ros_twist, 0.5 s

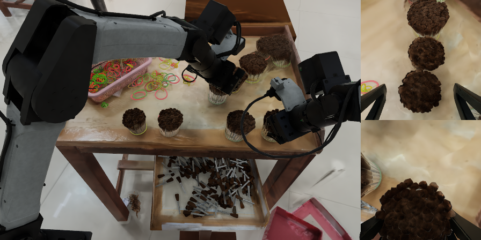R 303 -204 35, 40 24 -88, 50 -86 0, 59. L 431 -64 78, 45 -37 -81, -64 -77 0, 95. Camera -80 -2 554, 61 6 -79, 6 -100 -3

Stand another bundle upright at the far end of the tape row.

right_twist: {linear: {x: -0.001, y: 0.001, z: -0.002}, angular: {x: 0.00, y: 0.01, z: 0.00}}
right_gripper: {position: 0.090}
left_twist: {linear: {x: -0.009, y: 0.008, z: -0.075}, angular: {x: 0.00, y: 0.00, z: 0.00}}
left_gripper: {position: 0.096}
